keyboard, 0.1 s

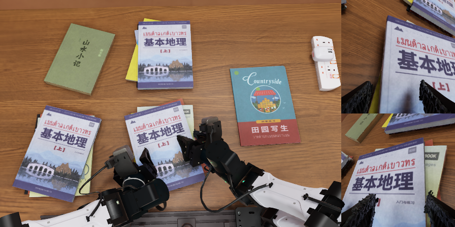R 52 820 207, -56 51 65, 82 44 37, 53. L -97 841 155, 0 56 83, 88 -39 26, 52. Camera 897, 0 95 32, 100 0 0

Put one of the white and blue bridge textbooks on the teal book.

R> d1 f3 x1 L> f2 x1
